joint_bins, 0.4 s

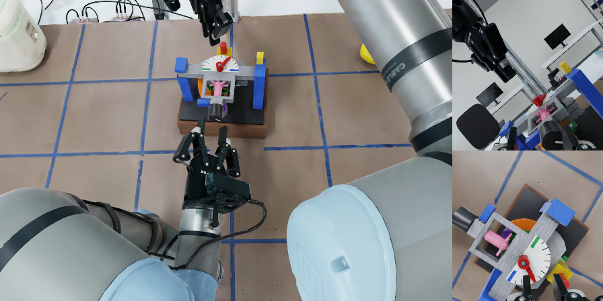R joints 111 -48 40 -83 -90 -101, 679 25 286, 0 1 -100, 85 52 0, 25. L joints -123 -134 -124 79 117 40, 504 26 215, 100 -10 2, -7 -78 -62, 48. Camera 177 -28 802, 42 4 -91, -1 -100 -5

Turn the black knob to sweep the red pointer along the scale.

128 128 128 128 128 128 74 128 128 128 128 128 128 138
